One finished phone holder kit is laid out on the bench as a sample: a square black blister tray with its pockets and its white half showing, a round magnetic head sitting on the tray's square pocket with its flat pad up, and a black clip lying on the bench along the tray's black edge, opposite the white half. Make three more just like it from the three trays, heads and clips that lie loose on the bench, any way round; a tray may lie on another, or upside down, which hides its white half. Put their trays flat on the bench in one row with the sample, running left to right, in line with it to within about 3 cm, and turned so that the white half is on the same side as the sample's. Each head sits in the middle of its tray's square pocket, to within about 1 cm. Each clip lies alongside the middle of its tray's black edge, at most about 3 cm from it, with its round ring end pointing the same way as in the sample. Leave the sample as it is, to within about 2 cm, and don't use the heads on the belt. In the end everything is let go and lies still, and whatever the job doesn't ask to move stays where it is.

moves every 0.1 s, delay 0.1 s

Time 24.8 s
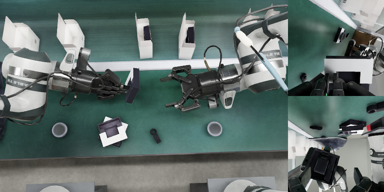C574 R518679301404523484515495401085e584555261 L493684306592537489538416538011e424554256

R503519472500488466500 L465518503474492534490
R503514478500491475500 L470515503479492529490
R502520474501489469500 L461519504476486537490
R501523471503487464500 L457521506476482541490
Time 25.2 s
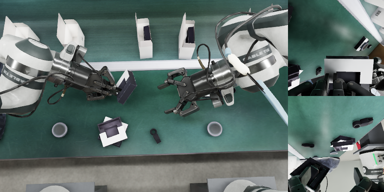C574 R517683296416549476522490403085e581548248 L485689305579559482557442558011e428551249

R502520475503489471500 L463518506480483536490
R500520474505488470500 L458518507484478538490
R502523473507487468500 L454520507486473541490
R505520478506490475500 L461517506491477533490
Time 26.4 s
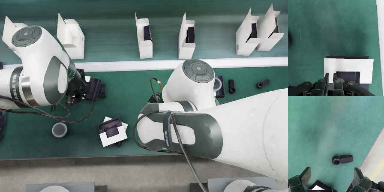C574 R516701279484598487538494407085e571545233 L450704307507599493515505599011e435547241

R499532479511491486500 L492527505506489506490
R500526486506494491500 L498525506503493502490
R502520492502496495500 L501523507502496500490
R502514497500497497500 L502518508501497500490
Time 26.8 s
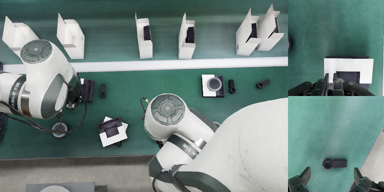C574 R515707273498600500543501410085e567546235 L446709306500600499505501600011e435548243

R502509499500497498500 L502513509
R500507499499496499500 L502509510
R500507498499496499500 L502507511
R500507498499496499500 L502506511
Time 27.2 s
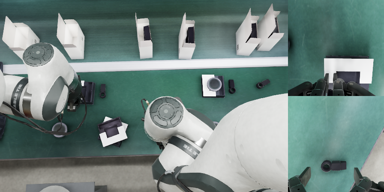C574 R516709273499600501542501409085e566547236 L446711306500600499504501600011e435549246

R499506498499496499500 L502506509
R499505499499497499500 L502506506
R499503501 L501504504
R499501501 L501502502
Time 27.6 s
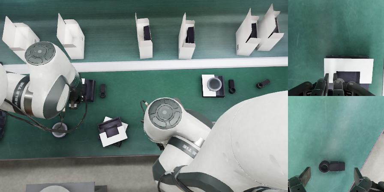C574 R516710273500600500544500410085e565548237 L447712308500600500502500600011e435550248

hold
L500498499
L499498499
L499498499
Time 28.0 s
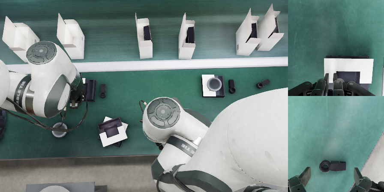C574 R515711273500600500545500411085e565548238 L447713309500600499502501600011e435551250

L499498499
L499498498
L499498498
L499498498
L499498498
L500498498
L500498498
L500498498
L500498498
hold
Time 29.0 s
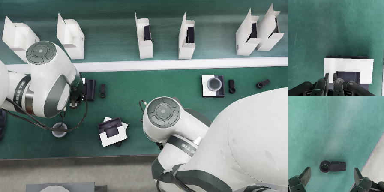C574 R516711273500600499545500411085e565548238 L447713309500600500502500600011e435551249

hold
hold
hold
hold
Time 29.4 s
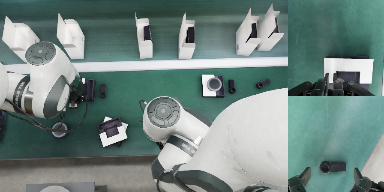C574 R516710273500600500545500411085e565548238 L447712309500600500502500600011e435550249

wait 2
R499503500 L500503500
R498505500500499500500 L500505500
R498510501 L500504500500500500535
R497514501500498500500 L500504500500500500535
R497518502 L499501500500500500534
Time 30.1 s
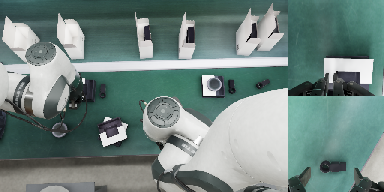C574 R516710273500600500546499411085e565548238 L447712308500600500502500600016e435550249

R496520502 L499499500500500500525
R494518503 L499490499500500500516
R492516502 L499481498500500500507
R492512501 L497472495499505500500
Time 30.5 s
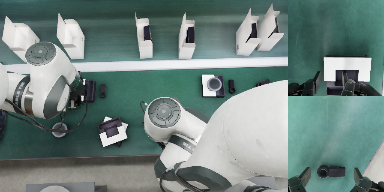C574 R517713273501600499548499412085e563549241 L447712309500600500502500600046e435550248

R492510501 L495467490498510500500
R493509501 L489472481495524499536
R493508501 L483480473493536498536
R493507501501502502460 L475491461490552496534
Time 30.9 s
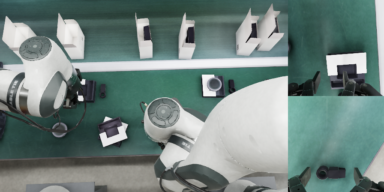C574 R517715273501600499548498412085e562550242 L446705307499600499516501599052e435547240

R493507501501502502460 L470498453489563494524
R493506501501502501460 L468503447487571492515
R495505500501501501467 L466505444487576489506
R495500500500501500478 L467508447487573487500
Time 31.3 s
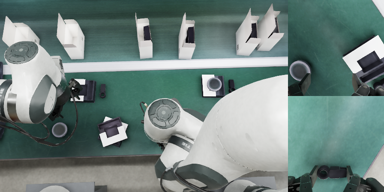C574 R516715273500600500547500412058e561550242 L439704295499599489567509574081e433545233

R496495500500500501481 L469511450488570486500
R496486503500497501481 L474511460490557488500
R495478505500493501481 L480510470492543490500
R495475513500479500490 L487505483495526494500
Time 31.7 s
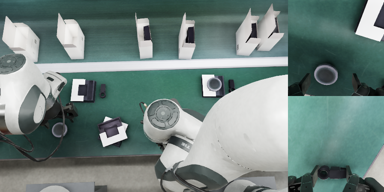C574 R515715273500600500548500412056e561550242 L431707281500598480598504520081e432544232

R499475520500467499490 L492503492496514496500
R500480531500450499490 L494501496497507498500
R500485537499438499490 L495501498497504498500
R498490542499429499490 L495501498497503499500
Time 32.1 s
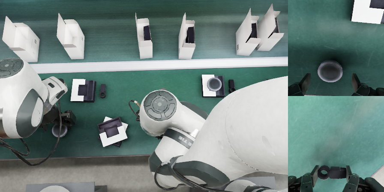C574 R513710279499600501574501433056e565549241 L430708279500598478600501505081e431544232

R496494544499423499490 L495501498498503499500
R494497545499419498490 L495501499
R493500546498417498490 L497501501
R492500546498417498490
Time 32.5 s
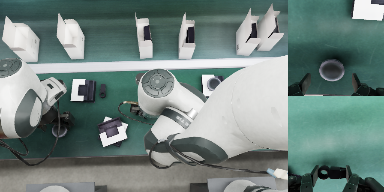C574 R512707291499600502600501499056e566550245 L429708278500597477600500503081e431544232

R491500547498417498490
R491500547498417499490 L501501502
R490500547498417499490
R491501542498426499490
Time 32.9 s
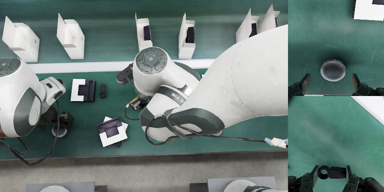C574 R509707304500600502570499571056e567553254 L428708278500597476600500502081e431544232

R491503538498434499490
R493509527498451499490
R494515519498465500490
R495518510498479500490
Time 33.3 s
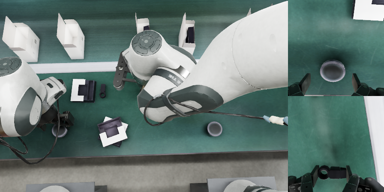C574 R508709315501600502517498599056e569558262 L429709278500597476600500502081e431545233

R497518505498488500490
R498513504498493500490
R499507505499496500490
R499502506500496501490
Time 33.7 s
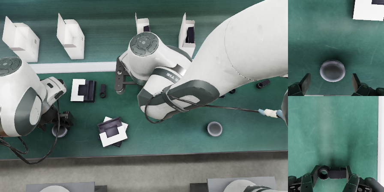C574 R507714315501600500506500600056e568562267 L429709278500597476600500502081e431545233

R499498506500497501490
R499497505501497501490
R499497505
R499497505
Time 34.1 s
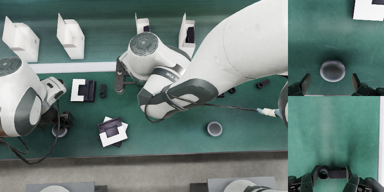C574 R507715315501600500505500600056e568562268 L429709278500597476600500502081e431545233

R500497504
R500497503
R501498502
hold
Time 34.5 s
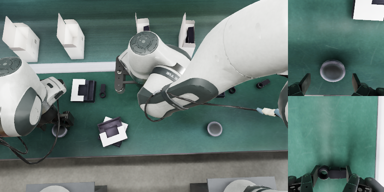C574 R506715317500600500503500600056e568562268 L429709278500597476600500502081e431545233

hold
hold
hold
R500499498
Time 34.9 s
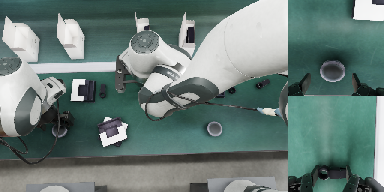C574 R507714317500600501502499600056e569562268 L429708278500597476600500502081e431545233

R500499498
R500499498
R500499498
R500499498
R500499498
R500499498
R500499498
R500499498
R500499498
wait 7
R500502500
R500504500
R500504500499500500520
R499503501500500500520
R500501501500500500520
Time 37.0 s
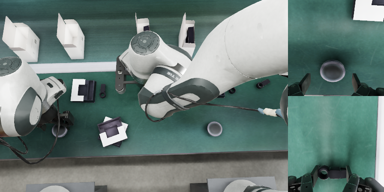C574 R507714316500600500503500600061e569562268 L429708278500597476600500502081e431544233

R500498500500500500511
R500489499
R501480499
R499471494500498499500
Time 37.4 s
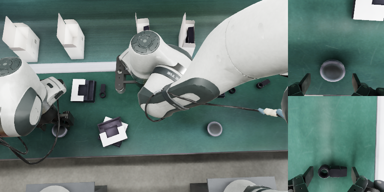C574 R506713316499600500503500600076e569561267 L429708278500597476600500502081e431544233

R498466489500496498500
R489469473500493498466
R480474461500490498466
R470481442500486498470
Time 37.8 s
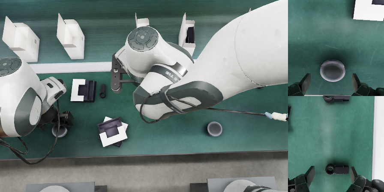C574 R503705313498600501501499600067e570557261 L429708278500597476600500502081e431544232

R463485430499483497481
R459487422500481497492
R456487420500480497500
R461493429501482498500
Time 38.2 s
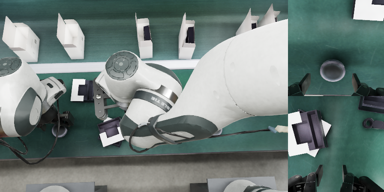C574 R491701292498600499484501599042e567553254 L429708278500597476600500502081e431544232

R465499438501485498500
R475504456501490498500
R481508471501493498500
R488507487501496499500
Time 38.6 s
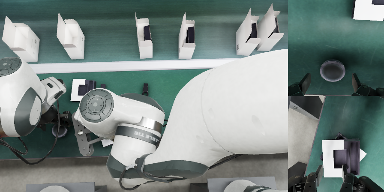C574 R482700272499600499469501595042e563552248 L429708278500597476600500502081e431544232

R492507497
R495506502
R495505503
R495504504
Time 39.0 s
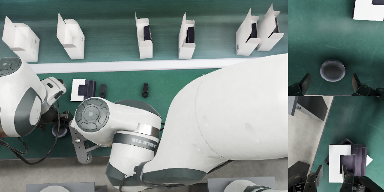C574 R481701269500600499467501594042e561552248 L429708278500597476600500502081e431544232

R494504504
R494503503
R493502502
R493501501
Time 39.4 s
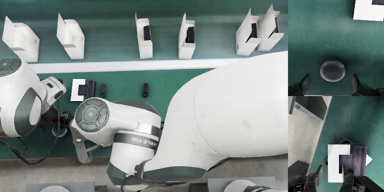C574 R481702270500600500467500594042e561553249 L429708278500597476600500502081e431544232

R495500501
R498500501
hold
hold
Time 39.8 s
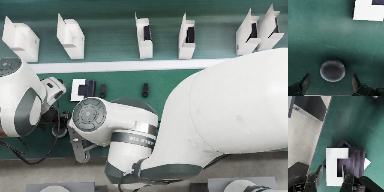C574 R479702270500600500467500594042e560554250 L429708278500597476600500502081e431544232

R502499500
R502499500
R502499500
R502499500
R502499500
R502499500
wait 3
R500501500501500499500
R499502501
R498507502502500498500
R498512502
R497516501
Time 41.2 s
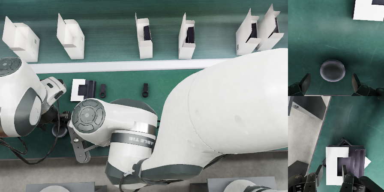C574 R480703270501600501466499594042e560554250 L429708278500597476600500502081e431544232

R497519499
R497517499
R497514498
R496510498
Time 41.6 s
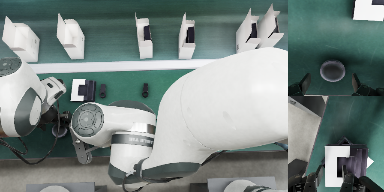C574 R481706270504600502466499594042e558555251 L429708278500597476600500502081e431544232

R494507498
R493505498
R493504499
R493504499
R493504499
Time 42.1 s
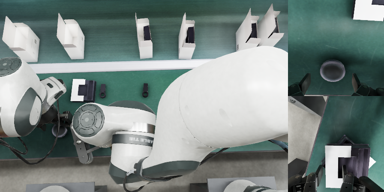C574 R481707270504600502466499594042e557556252 L429708278500597476600500502081e431544232

R494504499
R496504499
R498502499
hold
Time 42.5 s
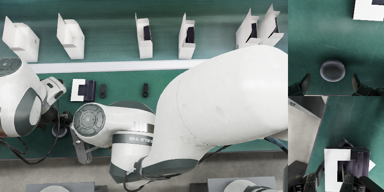C574 R480708270502600501467499594042e557556253 L429708278500597476600500502081e431544232

hold
hold
hold
R501499500501500500460 L500502500
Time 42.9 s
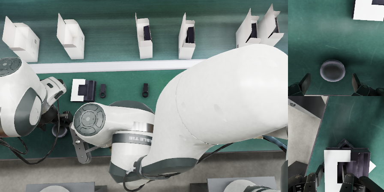C574 R479708270502600501467500594042e557557254 L429708278500597476600500502081e431544232

R501498500501500499460 L500504501
R501498500501500499462 L501510501
R501497500501500499473 L501515501
R502491501500500499483 L501519500
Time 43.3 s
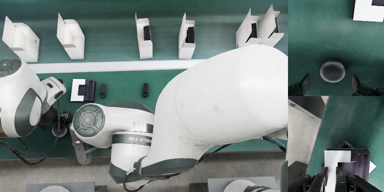C574 R479708269502600501467499594016e557557253 L429709279500597477600500502081e431545233

R502486502500501499487 L500521500
R508479507500507499487 L500518500
R514474511500513499487 L500514501
R528477523500527499490 L500510502
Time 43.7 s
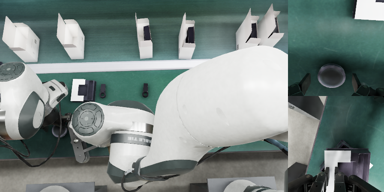C574 R478706271501600502470499595013e557556252 L429713278501597477600500502081e430546238

R542483533500540499490 L499507503
R558492545500555499490 L499505503
R568499553500566500490 L499505504
R571503558500573501490 L499504504499499500460
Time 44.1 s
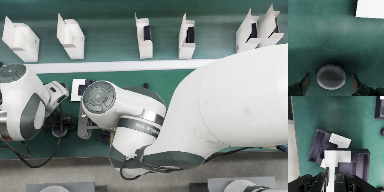C574 R487702282502600501511498599013e562553249 L429714277501597477600500502081e430547240

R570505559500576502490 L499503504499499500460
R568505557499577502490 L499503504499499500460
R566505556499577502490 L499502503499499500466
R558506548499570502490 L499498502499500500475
